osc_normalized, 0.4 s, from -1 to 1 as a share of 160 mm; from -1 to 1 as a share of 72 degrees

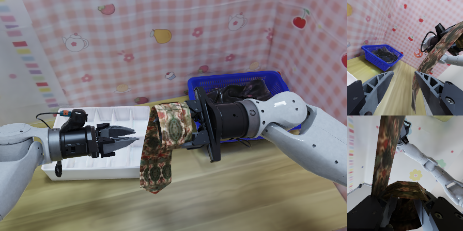R 384 -16 407, 0 98 18, -94 6 -34, 29. L 492 43 249, 0 -98 -18, -87 -8 48, 49. Camera 96 47 800, 61 -17 -78, -27 -96 0

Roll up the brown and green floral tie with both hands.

[-0.002, 0.003, 0.002, 0.000, 0.000, 0.000, 0.13, -0.107, 0.124, -0.178, 0.002, -0.098, -0.015, -0.28]
